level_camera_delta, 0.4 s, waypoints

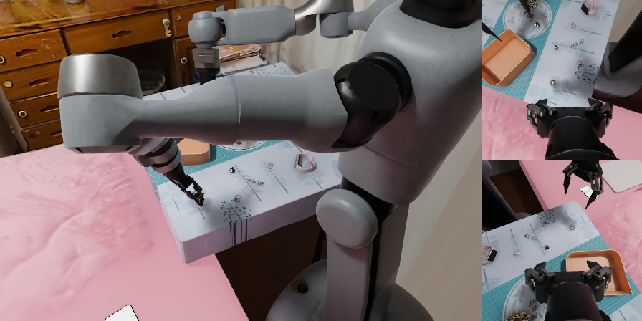R -96 801 924, -1 89 -46, -100 -2 -2, 102. L -136 826 698, 20 96 21, 71 1 -71, 102. Camera 904, 0 71 71, 100 0 0

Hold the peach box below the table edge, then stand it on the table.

R499505502505496498500 L500501500500500500500
